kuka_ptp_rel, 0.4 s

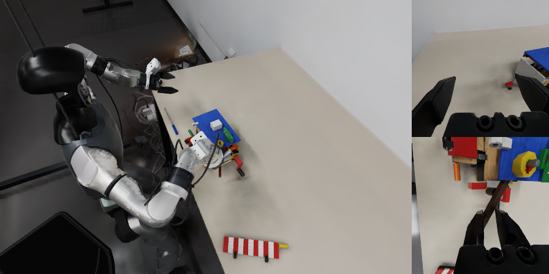R joints -50 -59 41 -12 -7 34 68, 341 -148 112, 40 24 -88, 90 10 43, 14. L joints -7 107 -39 -27 -93 -19 9, 323 233 167, 93 -19 -32, -20 -98 -1, 82. Camera 117 -545 792, 26 58 -77, 92 -40 0

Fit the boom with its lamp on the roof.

R: PTP_REL {A1 -1.48, A2 3.88, A3 3.94, A4 -11.65, A5 -3.48, A6 15.98, A7 0.49}
R: GRIP(0.0)
L: GRIP(82.0)
